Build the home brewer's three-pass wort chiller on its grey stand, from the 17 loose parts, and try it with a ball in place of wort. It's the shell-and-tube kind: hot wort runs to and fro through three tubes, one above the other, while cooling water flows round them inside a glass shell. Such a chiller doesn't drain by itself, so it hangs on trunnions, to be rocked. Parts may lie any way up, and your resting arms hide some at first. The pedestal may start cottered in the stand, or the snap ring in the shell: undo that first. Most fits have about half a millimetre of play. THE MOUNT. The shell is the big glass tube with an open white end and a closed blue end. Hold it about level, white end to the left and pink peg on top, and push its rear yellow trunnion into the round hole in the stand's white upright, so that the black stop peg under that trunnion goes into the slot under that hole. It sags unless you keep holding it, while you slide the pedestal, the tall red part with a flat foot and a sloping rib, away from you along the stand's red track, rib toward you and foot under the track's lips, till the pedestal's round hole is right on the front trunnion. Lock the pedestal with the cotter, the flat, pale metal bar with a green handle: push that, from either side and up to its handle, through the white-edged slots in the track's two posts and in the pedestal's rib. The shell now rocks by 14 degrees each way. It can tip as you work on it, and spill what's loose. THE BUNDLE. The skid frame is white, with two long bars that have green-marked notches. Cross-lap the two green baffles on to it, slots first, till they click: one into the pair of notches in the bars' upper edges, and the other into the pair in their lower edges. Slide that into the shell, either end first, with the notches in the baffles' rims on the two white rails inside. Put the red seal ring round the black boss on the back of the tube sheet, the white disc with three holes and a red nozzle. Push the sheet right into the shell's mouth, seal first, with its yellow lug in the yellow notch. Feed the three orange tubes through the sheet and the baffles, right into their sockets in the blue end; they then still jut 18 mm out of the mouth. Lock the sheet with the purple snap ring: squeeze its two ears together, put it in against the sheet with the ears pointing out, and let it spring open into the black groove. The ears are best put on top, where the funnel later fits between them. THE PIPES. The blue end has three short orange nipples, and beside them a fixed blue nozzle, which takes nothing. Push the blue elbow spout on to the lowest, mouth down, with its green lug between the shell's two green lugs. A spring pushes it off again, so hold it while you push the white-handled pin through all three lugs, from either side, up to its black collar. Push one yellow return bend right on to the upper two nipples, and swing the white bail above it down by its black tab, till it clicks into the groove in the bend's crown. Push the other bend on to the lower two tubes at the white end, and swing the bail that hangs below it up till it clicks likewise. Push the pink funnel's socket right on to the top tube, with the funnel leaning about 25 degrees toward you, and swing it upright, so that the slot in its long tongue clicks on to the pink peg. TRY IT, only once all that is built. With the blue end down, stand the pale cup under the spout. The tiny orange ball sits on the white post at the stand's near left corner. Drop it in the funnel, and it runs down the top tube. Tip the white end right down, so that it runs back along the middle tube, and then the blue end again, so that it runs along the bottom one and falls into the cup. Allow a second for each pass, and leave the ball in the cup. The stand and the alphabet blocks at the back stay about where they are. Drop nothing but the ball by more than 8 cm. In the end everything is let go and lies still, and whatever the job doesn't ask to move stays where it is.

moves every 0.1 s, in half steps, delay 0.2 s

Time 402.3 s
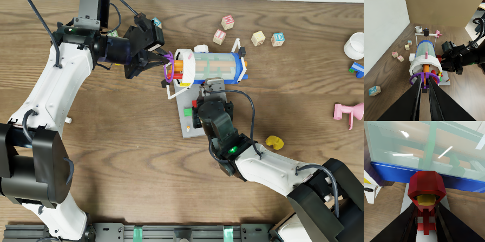C572 R520688334490550586599496514027 L498664338585551510514496401014

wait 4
L503502499
L507502499501502498490
L512502499
L513502500
L512502499
